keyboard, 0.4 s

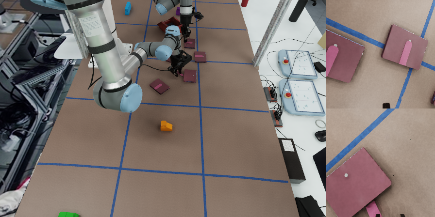R 107 967 975, 16 99 -2, -73 11 -68, 31. L 163 901 1223, 5 94 -33, 27 -33 -90, 0. Camera 1001, 1 81 59, 100 -1 0

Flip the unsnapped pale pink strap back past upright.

R> a1 f2 w1 l1 L> a1 r1 w4 x1
